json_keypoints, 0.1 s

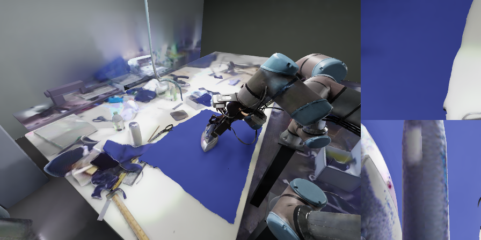R 534 33 126, 70 11 -70, 69 13 71, 32. L 384 370 400, 45 2 -89, -4 100 1, 87. Camera 250 837 779, 45 -68 -58, -83 -55 0
{"right": {"points": [449.9, 19.2, 210.3, 515.9, 29.2, 107.2, 552.1, 36.1, 144.4]}, "left": {"points": [329.8, 367.8, 506.6, 382.2, 423.9, 400.0, 386.3, 317.0, 399.4]}}

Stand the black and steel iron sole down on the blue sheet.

{"right": {"points": [441.5, 17.6, 217.7, 495.1, 24.9, 102.3, 555.0, 36.5, 162.9]}, "left": {"points": [396.7, 328.1, 481.2, 442.3, 373.5, 369.4, 454.3, 279.9, 376.3]}}
